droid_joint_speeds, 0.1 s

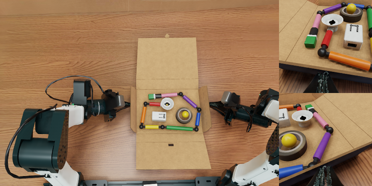R joints -29 104 42 -33 -67 -99, 285 -236 55, 42 81 -40, 90 -44 6, 0. L joints -4 104 36 9 64 60, 295 78 51, 16 -91 -39, -99 -15 -5, 0. Camera 20 33 895, 36 0 -93, -3 -100 -1

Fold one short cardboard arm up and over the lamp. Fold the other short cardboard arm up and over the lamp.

[0.22, -0.30, -0.24, 0.44, 0.00, 0.56, 1.00, -0.13, 0.06, -0.03, 0.26, -0.05, -0.21, 1.00]
